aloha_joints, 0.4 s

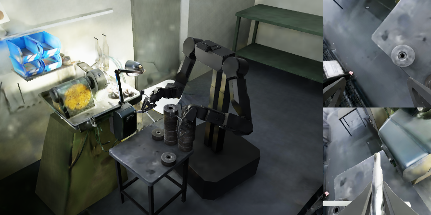R joints -19 5 31 -104 -14 -50 57, 494 -103 245, 81 5 -58, -18 -93 -32, 16. L joints 23 -36 -28 112 22 -5 -82, 446 234 256, 59 1 -81, -50 -77 -38, 99. Camera 1242 1261 1332, -45 -69 -56, -83 55 0
[0.397, -0.626, -0.485, 1.949, 0.389, -0.081, -1.425, 0.99, -0.323, 0.095, 0.546, -1.813, -0.238, -0.872, 0.997, 0.16]

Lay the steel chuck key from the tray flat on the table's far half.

[0.397, -0.626, -0.485, 1.949, 0.389, -0.081, -1.425, 0.99, -0.335, 0.106, 0.583, -1.623, -0.342, -0.713, 0.873, 0.00]
